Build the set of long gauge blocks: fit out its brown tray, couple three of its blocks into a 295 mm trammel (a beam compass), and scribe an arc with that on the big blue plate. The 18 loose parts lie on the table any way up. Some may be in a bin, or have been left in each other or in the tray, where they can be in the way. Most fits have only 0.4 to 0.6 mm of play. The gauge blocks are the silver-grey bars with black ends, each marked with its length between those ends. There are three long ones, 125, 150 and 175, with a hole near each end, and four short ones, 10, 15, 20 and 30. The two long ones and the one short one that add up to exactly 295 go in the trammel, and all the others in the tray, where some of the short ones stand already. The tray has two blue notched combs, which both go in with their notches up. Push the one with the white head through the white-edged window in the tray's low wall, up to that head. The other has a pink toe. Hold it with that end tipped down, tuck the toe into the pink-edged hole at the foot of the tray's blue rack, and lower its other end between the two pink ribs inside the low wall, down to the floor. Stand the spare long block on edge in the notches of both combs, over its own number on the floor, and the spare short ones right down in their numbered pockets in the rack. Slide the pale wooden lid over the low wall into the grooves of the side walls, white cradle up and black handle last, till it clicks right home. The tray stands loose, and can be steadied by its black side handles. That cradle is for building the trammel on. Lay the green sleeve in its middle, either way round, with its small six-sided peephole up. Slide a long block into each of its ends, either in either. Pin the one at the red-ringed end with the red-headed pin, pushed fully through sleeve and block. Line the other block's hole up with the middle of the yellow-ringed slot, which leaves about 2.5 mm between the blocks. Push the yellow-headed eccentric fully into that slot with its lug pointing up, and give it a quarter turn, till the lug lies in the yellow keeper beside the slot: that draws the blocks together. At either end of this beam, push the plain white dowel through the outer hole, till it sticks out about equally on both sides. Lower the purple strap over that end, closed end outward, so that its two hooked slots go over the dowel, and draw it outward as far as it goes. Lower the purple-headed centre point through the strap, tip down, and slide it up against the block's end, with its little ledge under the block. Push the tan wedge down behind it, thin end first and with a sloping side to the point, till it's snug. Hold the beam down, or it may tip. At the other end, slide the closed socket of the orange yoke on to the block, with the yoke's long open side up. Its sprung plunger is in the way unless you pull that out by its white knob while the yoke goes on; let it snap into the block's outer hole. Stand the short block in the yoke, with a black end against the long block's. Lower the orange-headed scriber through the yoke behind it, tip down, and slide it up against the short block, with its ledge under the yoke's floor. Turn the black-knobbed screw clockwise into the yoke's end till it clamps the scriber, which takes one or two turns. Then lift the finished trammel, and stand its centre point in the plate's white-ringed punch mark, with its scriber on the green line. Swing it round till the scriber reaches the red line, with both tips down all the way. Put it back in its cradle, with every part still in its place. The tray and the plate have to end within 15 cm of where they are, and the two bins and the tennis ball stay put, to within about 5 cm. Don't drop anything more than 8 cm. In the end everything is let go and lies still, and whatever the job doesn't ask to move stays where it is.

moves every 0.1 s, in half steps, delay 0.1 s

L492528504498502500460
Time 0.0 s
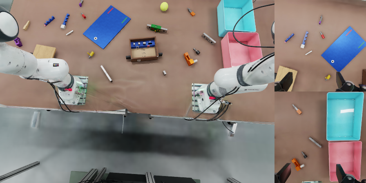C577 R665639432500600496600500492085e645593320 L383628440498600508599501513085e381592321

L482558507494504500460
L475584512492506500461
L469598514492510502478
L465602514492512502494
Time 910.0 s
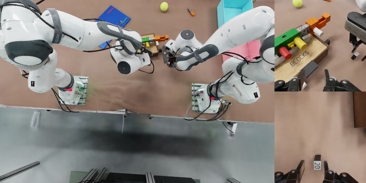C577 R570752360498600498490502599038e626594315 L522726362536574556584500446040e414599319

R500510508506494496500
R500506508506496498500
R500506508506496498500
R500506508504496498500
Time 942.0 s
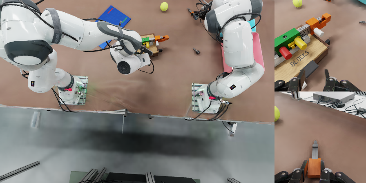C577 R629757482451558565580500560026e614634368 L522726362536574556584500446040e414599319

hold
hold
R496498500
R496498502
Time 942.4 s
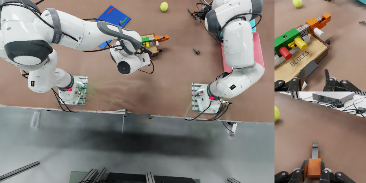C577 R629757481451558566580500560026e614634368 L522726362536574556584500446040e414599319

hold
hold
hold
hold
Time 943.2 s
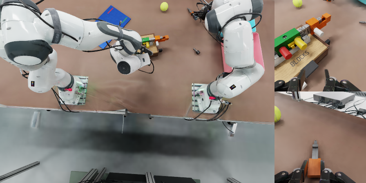C577 R629756482451557566580500560026e614633367 L522726362536574556584500446040e414599319

R500398498
R502366492496500496490
R501344484494498494490
R495332478492500494490
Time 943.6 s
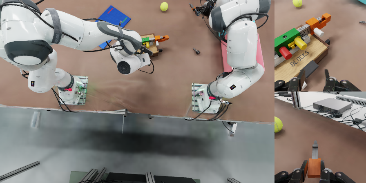C577 R629743484450554567580498560026e616626363 L522726362536574556584500446040e414599319

R490334475492500494490
R490340473492500494490
R488352471492500492490
R486362469491500488490
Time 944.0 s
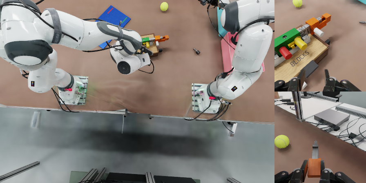C577 R628717483451555567579497561026e620612351 L522726362536574556584500446040e414599319

R480380463491500485490
R474392460491498481490
R463412452490496475490
R459424448492496468490
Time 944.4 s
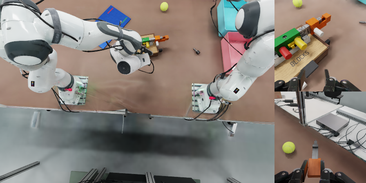C577 R625698479453560565578492563026e625602338 L522726362536574556584500446040e414599319

R453440443492494462490
R446452437494492460490
R444468435494490460490
R457476452496494470490
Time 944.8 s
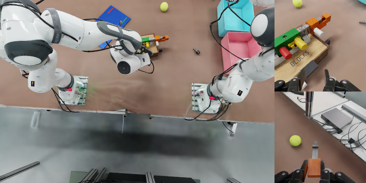C577 R618691470463571559572481567026e632596327 L522726362536574556584500446040e414599319

R464484460498494474490
R474484471501496478490
R483484483501498482490
R473482480501496480490
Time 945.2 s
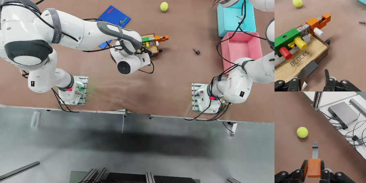C577 R612691463471578555565474572026e640593321 L522726362536574556584500446040e414599319

R471480482503496482490
R456480471502494474490
R462480474503494478490
R454482463500492472490
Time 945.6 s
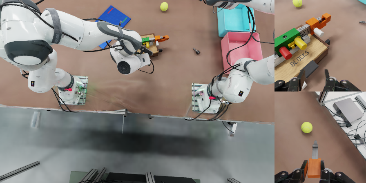C577 R608690458477583552558469575026e644593318 L522726362536574556584500446040e414599319

R447484453496488466490
R456484463496492470490
R452484461494490468490
R449484459494488464490
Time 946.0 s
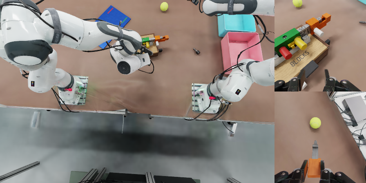C577 R600690449487587547548464580026e646592315 L522726362536574556584500446040e414599319

R460484472496492468490
R454480473496490466490
R450480471494488462490
R461482480496492466490
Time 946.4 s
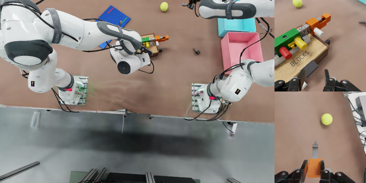C577 R592691440497591540534463586026e646592312 L522726362536574556584500446040e414599319

R451480477494490464490e475502520
R444482475494488462490e465504524
R451484485496492468490
R445482483496490466490
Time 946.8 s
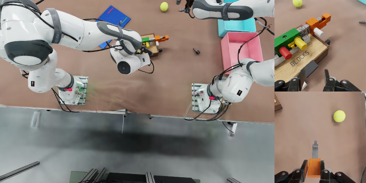C577 R586691430508594533521466592026e644592312 L522726362536574556584500446040e414599319

R443484485496488462490
R452488497498490464490
R442488493496486462490
R435490490492484460490
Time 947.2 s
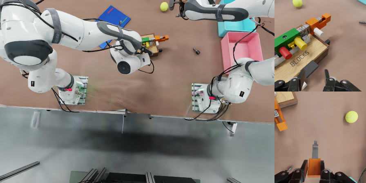C577 R579690421519595527510471595026e640592313 L522726362536574556584500446040e414599319

R442492497494488464490
R431492490490486465490
R425494482486486465490
R433494488488488471490
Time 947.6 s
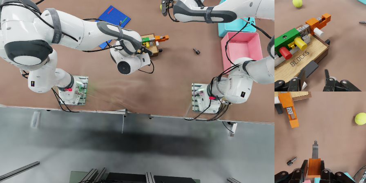C577 R573689414532592522496478598026e632593315 L522726362536574556584500446040e414599319

R425494484486488469490
R421494479484488467490e368540510
R431494486486490471490e378538507
R431516490490490473490
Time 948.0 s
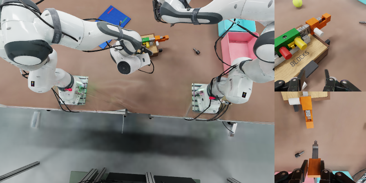C577 R566690406543589514486491599026e622595317 L522726362536574556584500446040e414599319

R434536496492490472490
R448538505497494478490
R461548516501498482490
R469548524505500488490
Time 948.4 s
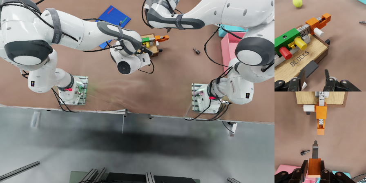C577 R559695400551586509480501598026e610599317 L522726362536574556584500446040e414599319

R475544526508500492490
R475538526508500494490
R474526528508500498490e454526495
R475524526508500500490e458524495
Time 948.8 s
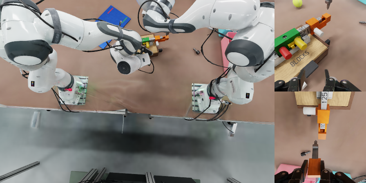C577 R558702400555583508479504598026e604602318 L522726362536574556584500446040e414599319

R476522529510500499490
R478520529512500497490
R480522527512500497490
R482524527512502497490
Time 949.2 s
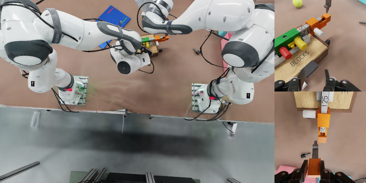C577 R558705400555583507479505598026e602603317 L522726362536574556584500446040e414599319

R482524527512502499490
R484524527512502499490
R486518527512502499490
R486512527512502499490
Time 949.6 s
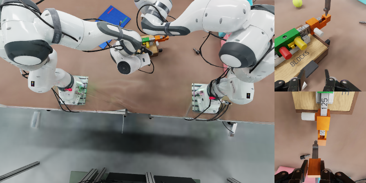C577 R557708400555583507479505598026e601604317 L522726362536574556584500446040e414599319

R485506525512502499490
R483504525512502499490
R485504521510502499490
R487502517508502498490
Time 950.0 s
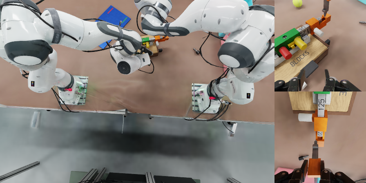C577 R557709401554583509479503598026e600604317 L522726362536574556584500446040e414599319

R491498513506502498490
R492496508
R496496504
R502496502
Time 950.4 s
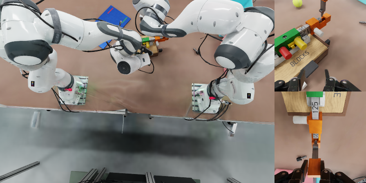C577 R555709403555583511480500598026e598606317 L522726362536574556584500446040e414599319

R504496498
R506496496
R506496496
R506496496
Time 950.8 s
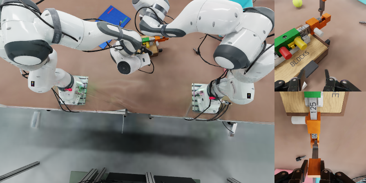C577 R555709404555583512480500598026e597606317 L522726362536574556584500446040e414599319

R504498496
R502498496
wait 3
R502506498
R502512498
R504518496500500502490
R504524496
R504526496
R502530496
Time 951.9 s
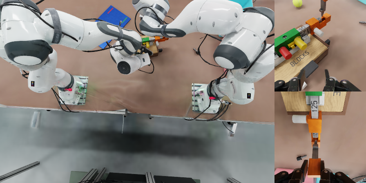C577 R556709403556582511480500598026e597606317 L522726362536574556584500446040e414599319

R500532498
R498528498
R498526500
R496522500
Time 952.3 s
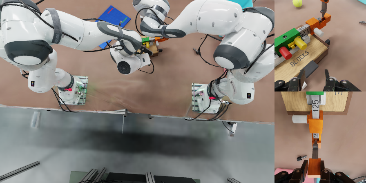C577 R556711403556582511480501598026e597606317 L522726362536574556584500446040e414599319

R496522500
R496522500
R496522500
R496518500
R498514500
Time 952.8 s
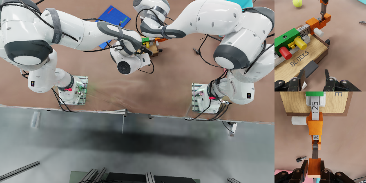C577 R556712403555583511480500598026e597606317 L522726362536574556584500446040e414599319

R498508500
hold
hold
hold
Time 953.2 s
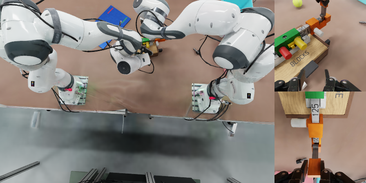C577 R556714403555583511480500598026e597606317 L522726362536574556584500446040e414599319

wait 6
R500496500
R500498500
R500502500
R500504500
R500506500
R500508500
R500510500
R500512502
R502514502
R502516502
R502518502
R504516500
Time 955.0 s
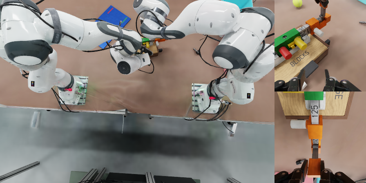C577 R555715403554583511480500598026e597607317 L522726362536574556584500446040e414599319

R504514500
R504512500
R504510500
R504510500
R504510500
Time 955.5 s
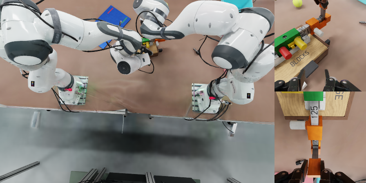C577 R555715403555583511480500598026e596607318 L522726362536574556584500446040e414599319

R502508500
R502504500
hold
hold
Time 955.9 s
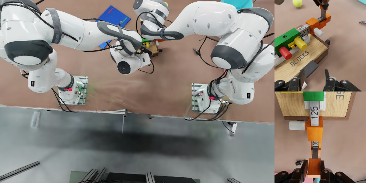C577 R556717403555583511480500598026e596607318 L522726362536574556584500446040e414599319

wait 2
R500500500
R500502500
R500504500
R500508498
R500510498
R500510498
R500512500
R500512500500500500490
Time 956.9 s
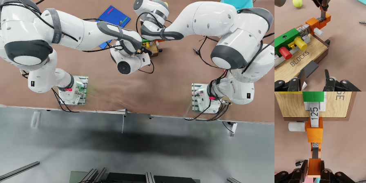C577 R556718403555583511480500598026e595607318 L522726362536574556584500446040e414599319

R500512500
R500512500
R500508500
R500506500
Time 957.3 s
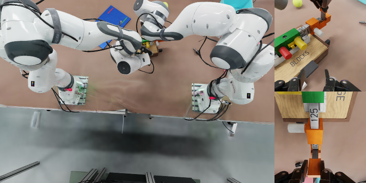C577 R556719403555583511480500598026e595608318 L522726362536574556584500446040e414599319

R500504500
R500504500
R500504500
R500504500
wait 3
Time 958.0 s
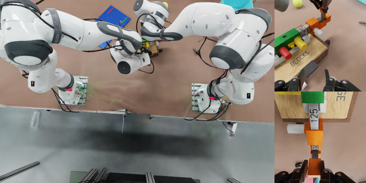C577 R556719403555583511480500598026e595608318 L522726362536574556584500446040e414599319

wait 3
R498504500
R498508500
R498512500
R500516500
R500516500
R500516500
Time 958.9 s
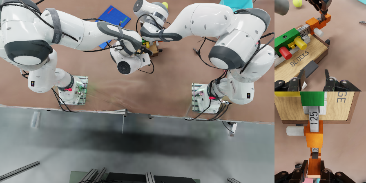C577 R555721403555583511480500598026e594608318 L522726362536574556584500446040e414599319

R500512500
R500508500
hold
hold
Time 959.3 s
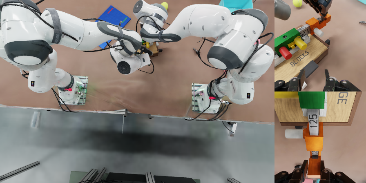C577 R555723403555583511480500598026e593609318 L522726362536574556584500446040e414599319

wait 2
R500504498
R500508498500502502490
R500514498
R500516500
R500516500
R498516500
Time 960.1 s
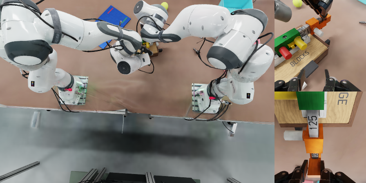C577 R556725403554583511481500598026e593609318 L522726362536574556584500446040e414599319

R498514500
R498512500
R500508500
R500504500
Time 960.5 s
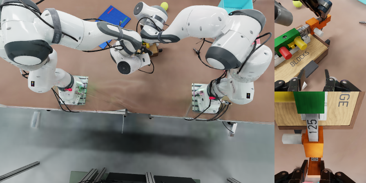C577 R555727403554583511481500598026e592610319 L522726362536574556584500446040e414599319

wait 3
R496500498
R494500498
R490500499
R488500499
R486500497
R482498497
R484498497
R484498497
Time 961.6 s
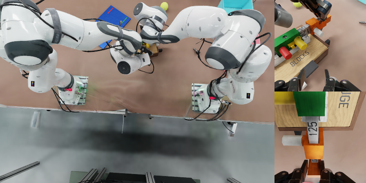C577 R555727402554584511481499598026e592610319 L522726362536574556584500446040e414599319

R488500499
R490500499
R490500499
R490498499
R492498498
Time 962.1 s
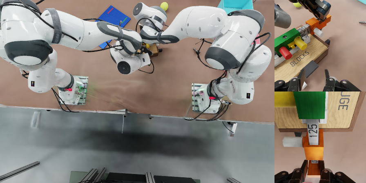C577 R554727402554584511481499598026e591611319 L522726362536574556584500446040e414599319

R494498498
R494498498
R494498498
R494498500
